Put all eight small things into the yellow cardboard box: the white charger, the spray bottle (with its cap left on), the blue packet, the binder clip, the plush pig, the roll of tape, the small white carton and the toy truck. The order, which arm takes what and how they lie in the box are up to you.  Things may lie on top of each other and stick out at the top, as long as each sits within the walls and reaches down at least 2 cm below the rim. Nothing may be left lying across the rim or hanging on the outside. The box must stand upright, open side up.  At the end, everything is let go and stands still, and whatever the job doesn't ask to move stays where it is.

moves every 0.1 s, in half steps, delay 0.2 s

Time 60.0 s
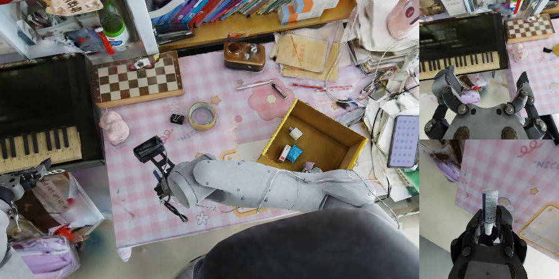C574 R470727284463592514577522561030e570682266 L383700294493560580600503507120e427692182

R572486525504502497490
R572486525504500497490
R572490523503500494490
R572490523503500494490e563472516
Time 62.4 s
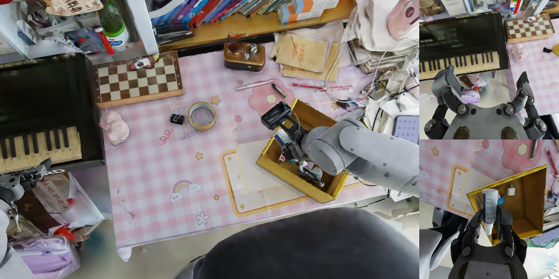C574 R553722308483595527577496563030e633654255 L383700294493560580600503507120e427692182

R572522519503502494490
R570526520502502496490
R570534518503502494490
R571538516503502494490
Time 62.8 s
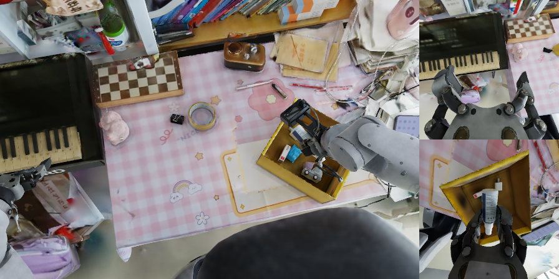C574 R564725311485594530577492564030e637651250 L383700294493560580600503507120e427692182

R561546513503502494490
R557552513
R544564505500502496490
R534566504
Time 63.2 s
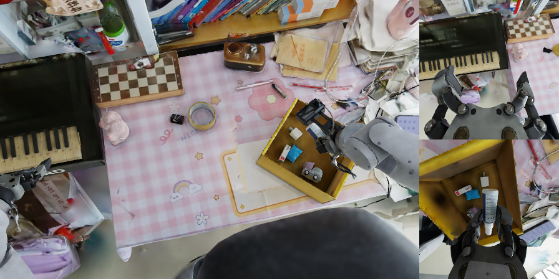C574 R576732315488594532577488563030e640649246 L383700294493560580600503507120e427692182

R516546498
R502540498
R498540500
R498544496
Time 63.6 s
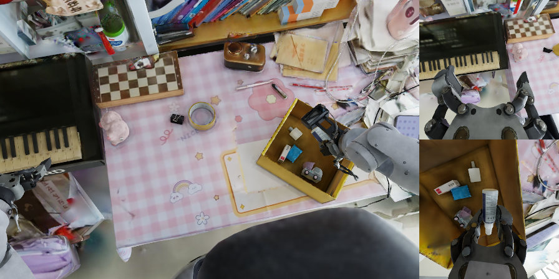C574 R582742316490594533577486562030e640651246 L383700294493560580600503507120e427692182

R498536498
R498528498
R498522498
R498520498
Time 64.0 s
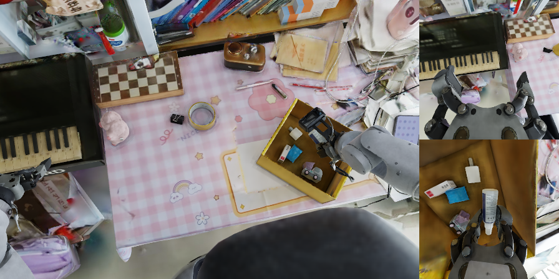C574 R582749316490594533577486562030e639654247 L383700294493560580600503507120e427692182

R498518500
R498518498
R498518498
R498516498
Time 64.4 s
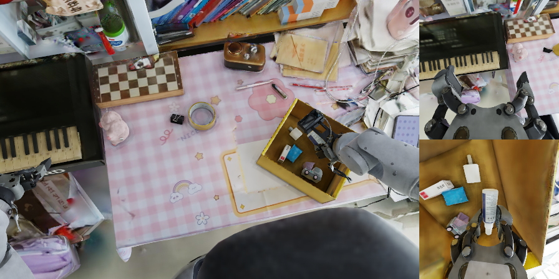C574 R582752316490594533577486562029e638655247 L383700294493560580600503507120e427692182

R498510500500498498514
R498506500500498498514
R498504498498500500512
hold
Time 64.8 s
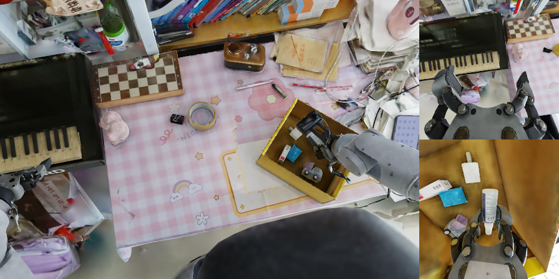C574 R582754316491594533577486563035e637656248 L383700294493560580600503507120e427692182

hold
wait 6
R500470500
R500440500
R487414507502498502500
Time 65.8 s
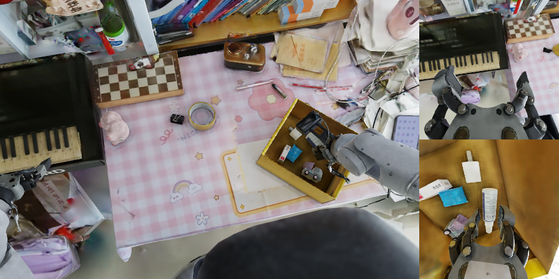C574 R582754315491594532577486563041e637656248 L383700294493560580600503507120e427692182

R477406509
R454416513502494502500
R440432517502492502500
R430450516502494504500
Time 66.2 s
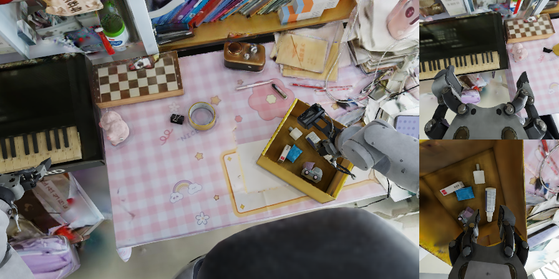C574 R578739316490595531576487564041e639652248 L383700294493560580600503507120e427692182

R428460516502494504500
R428468512500492504500
R428472514500494504500
R430476516500494504500
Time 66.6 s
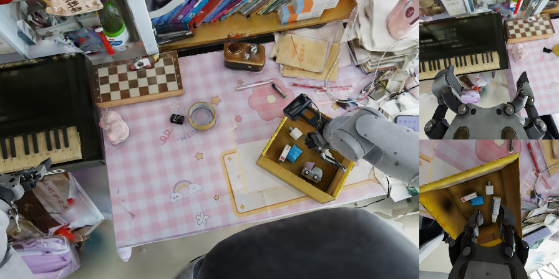C574 R566730318487595530573489567041e635653253 L383700294493560580600503507120e427692182

R428478516500494504500
R426480515500494502500
R426484515500494502500
R424488513500494504500
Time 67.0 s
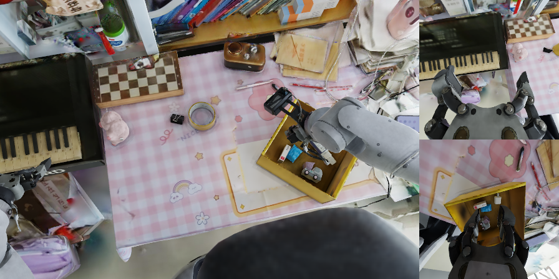C574 R553725321484595528571491570042e628656261 L383700294493560580600503507120e427692182

R426492513500494504500
R426494513500494502500
R426496513500494502500
R424500511498492502500
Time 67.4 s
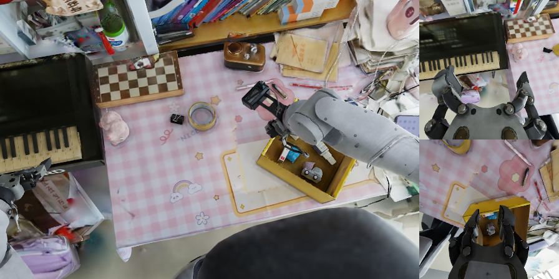C574 R538723324481594527568493573042e618659268 L383700294493560580600503507120e427692182

R426502511498492502500e443492536
R426506511500494502500e444490532
R428506516500494502500
R428510514500494502500
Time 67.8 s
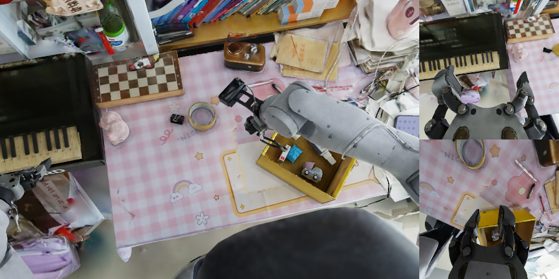C574 R524723326479594525565495576042e607660274 L383700294493560580600503507120e427692182

R428514512500494504500
R428518510500494502500
R428520512498494502500
R428522512498494502500
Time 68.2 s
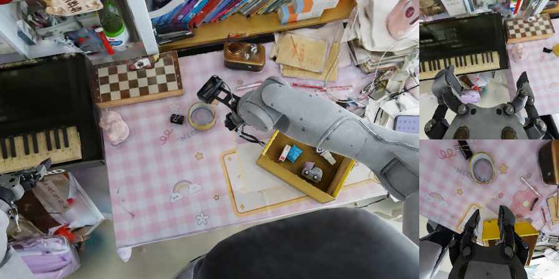C574 R511725329476594524562496578042e595660278 L383700294493560580600503507120e427692182

R430524512498494502500
R433532508500494502500
R439534509500496502500
R462526501
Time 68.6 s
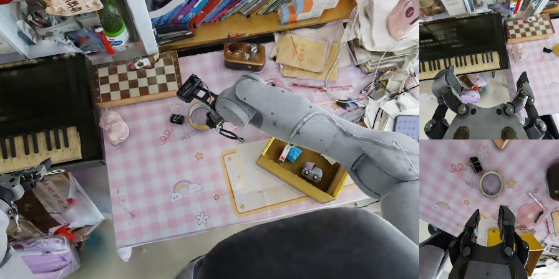C574 R497730331474594521559498581042e582662280 L383700294493560580600503507120e427692182

R476530499498498500500
R482534502500496502500
R484538500
R488532499
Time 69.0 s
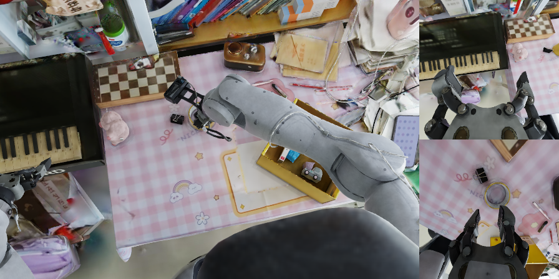C574 R489736333472594520557499582042e572663279 L383700294493560580600503507120e427692182

R488526499
R490520499
R492518499498498500500
R494516499
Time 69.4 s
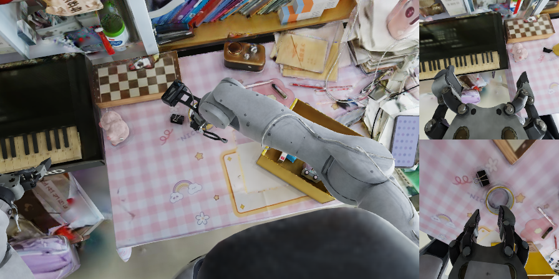C574 R487740333472594520557499582042e568664278 L383700294493560580600503507120e427692182

R494516499
R492516499
R494514499
R498510498
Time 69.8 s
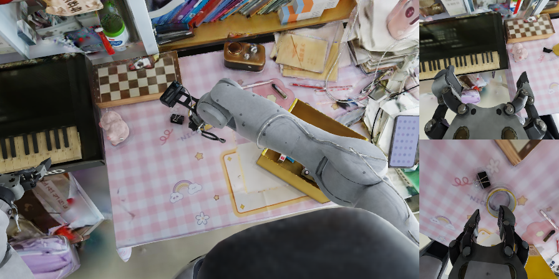C574 R486743333472594519556500583042e566665278 L383700294493560580600503507120e427692182

R500506498
R500504498
hold
hold
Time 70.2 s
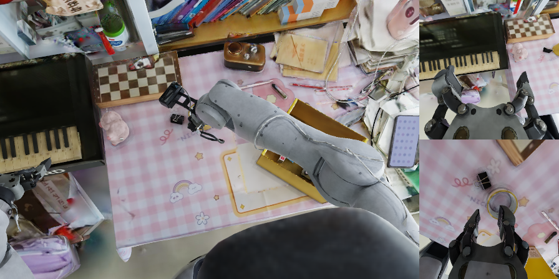C574 R485744333472594519556500583042e564665277 L383700294493560580600503507120e427692182

R500504498
R500504498
R500534498
R500562500500498500500
R504580497
R504556497
R502526496500500498460
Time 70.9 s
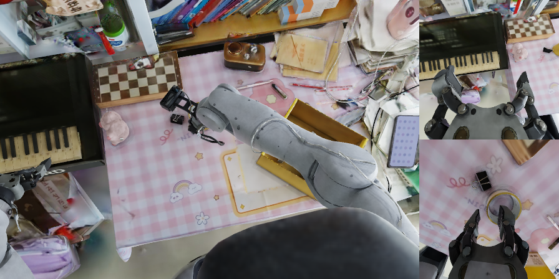C574 R485753334471594519555500583042e562667275 L383700294493560580600503507120e427692182

R498506498500500500460
R498500500500500500471
R500500500500500500484
R500500500500500500484
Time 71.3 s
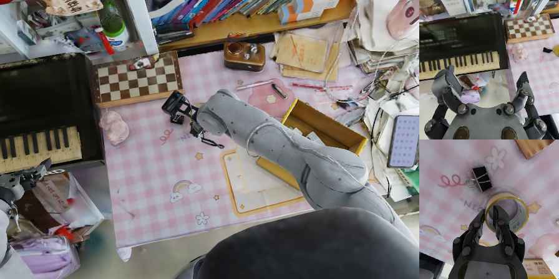C574 R485757333472594519555499583017e559669274 L383700294493560580600503507120e427692182

R500500500500500500484
R500482500
R500464500
R502432504
R503412506
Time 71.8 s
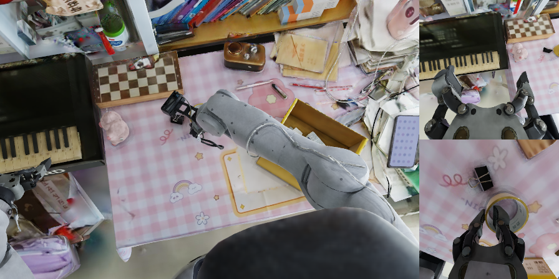C574 R485754332472594519555500584017e561668275 L383700294493560580600503507120e427692182

R501438508
R501474508
R503498504
R504498502
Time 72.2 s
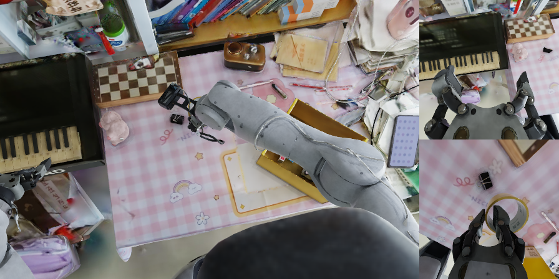C574 R485743333471594519555500584017e566665277 L383700294493560580600503507120e427692182

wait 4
R506470501500502500490
R512444497500504502490
R533426496500506504490
R554428490498508502490
